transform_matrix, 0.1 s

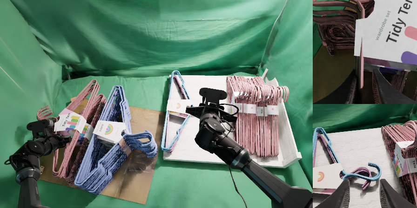R 393 -131 282, 78 -18 -61, -22 -97 0, 33. L 316 466 178, 61 15 -78, 24 -97 0, 16. Camera 2 3 910, 54 8 -84, 3 -100 -8
right matrix: 0.590 -0.225 0.776 0.393 -0.136 -0.974 -0.179 -0.131 0.796 0.001 -0.605 0.282; gripper: 0.033
left matrix: 0.753 0.241 0.613 0.316 0.190 -0.971 0.148 0.466 0.630 0.004 -0.776 0.178; gripper: 0.016

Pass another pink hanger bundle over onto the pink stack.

right matrix: 0.588 -0.236 0.774 0.393 -0.142 -0.972 -0.189 -0.133 0.796 0.001 -0.605 0.283
left matrix: 0.764 0.226 0.605 0.313 0.175 -0.974 0.144 0.463 0.621 -0.004 -0.783 0.175; gripper: 0.000
